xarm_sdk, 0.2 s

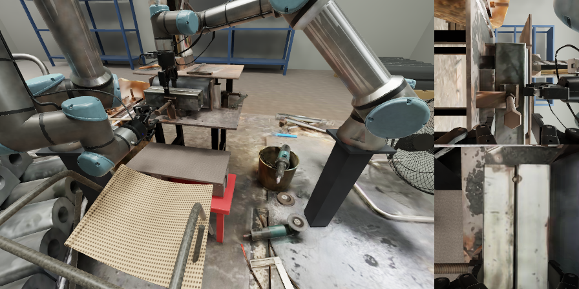R 279 220 115, 0 0 -100, 98 -22 0, 78. L 82 251 79, 98 -21 1, -1 -1 100, 49. Camera -557 5 368, 83 -1 -56, -1 -100 0
right.set_servo_cartesian([279.3, 220.2, 115.2, 180.0, 0.0, 77.3])
right.set_gripper_position(756)
left.set_servo_cartesian([82.4, 251.0, 79.1, 89.7, -0.4, 77.7])
left.set_gripper_position(477)

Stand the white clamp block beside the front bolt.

right.set_servo_cartesian([279.1, 220.4, 115.1, 179.9, 0.1, 77.2])
right.set_gripper_position(850)
left.set_servo_cartesian([97.0, 247.0, 78.0, 89.9, -1.2, 77.7])
left.set_gripper_position(482)
